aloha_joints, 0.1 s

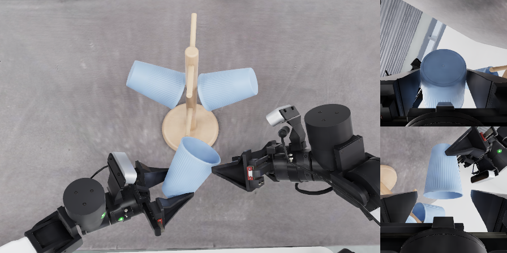R joints 28 57 56 -39 -42 28, 190 -74 259, 18 86 -48, -42 51 75, 86. L joints -50 53 22 20 16 -18, 176 16 191, 37 -90 -21, 81 43 -40, 63. Camera -3 1 850, 41 -1 -91, -3 -100 0
[-0.881, 0.932, 0.375, 0.341, 0.284, -0.317, 0.72, 0.491, 0.990, 0.970, -0.672, -0.729, 0.493, 0.99]

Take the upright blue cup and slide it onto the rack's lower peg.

[-0.884, 0.931, 0.370, 0.351, 0.279, -0.378, 0.25, 0.417, 0.969, 1.008, -0.795, -0.795, 0.414, 1.00]
